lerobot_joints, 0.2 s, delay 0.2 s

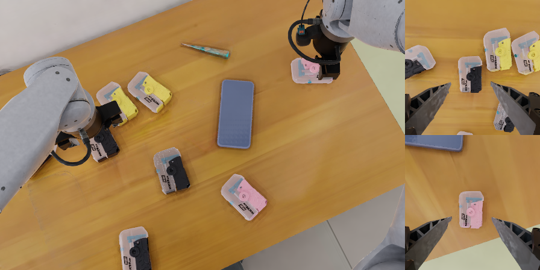R joints 18 -47 -77 -66 63 9 44, 427 -435 65, 0 0 -100, 92 -39 0, 77. L joints 11 -68 13 -70 -161 35 66, 464 73 67, 1 0 -100, 5 -100 0, 78. Camera 143 -25 987, 24 -11 -96, -41 -91 0
{"right_j1.pos": 18.2, "right_j2.pos": -46.9, "right_j3.pos": -77.5, "right_j4.pos": -66.2, "right_j5.pos": 62.9, "right_j6.pos": 8.7, "right_j7.pos": 43.8, "right_grip.pos": 99, "left_j1.pos": 11.2, "left_j2.pos": -67.5, "left_j3.pos": 12.7, "left_j4.pos": -70.4, "left_j5.pos": -161.1, "left_j6.pos": 35.1, "left_j7.pos": 65.9, "left_grip.pos": 100}

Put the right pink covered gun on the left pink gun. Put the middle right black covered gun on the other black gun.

{"right_j1.pos": 9.3, "right_j2.pos": -48.4, "right_j3.pos": -74.8, "right_j4.pos": -60.8, "right_j5.pos": 65.5, "right_j6.pos": 7.4, "right_j7.pos": 41.4, "right_grip.pos": 100, "left_j1.pos": 16.4, "left_j2.pos": -70.2, "left_j3.pos": 12.5, "left_j4.pos": -63.9, "left_j5.pos": -156.1, "left_j6.pos": 36.4, "left_j7.pos": 61.4, "left_grip.pos": 100}
